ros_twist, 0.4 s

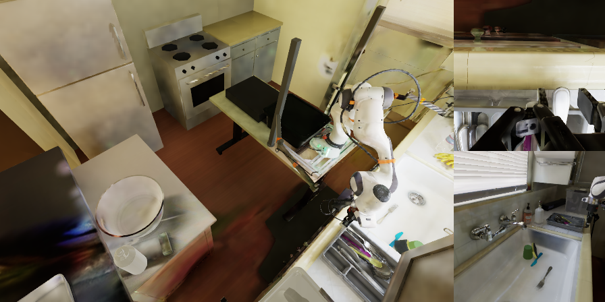R 353 -481 247, -2 2 -100, -5 100 2, 40. Camera 283 -1214 1348, -49 39 -78, 63 78 0

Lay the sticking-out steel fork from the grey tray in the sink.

twist: {linear: {x: -0.001, y: 0.000, z: -0.014}, angular: {x: 0.00, y: 0.00, z: -0.01}}
gripper: {position: 0.040}
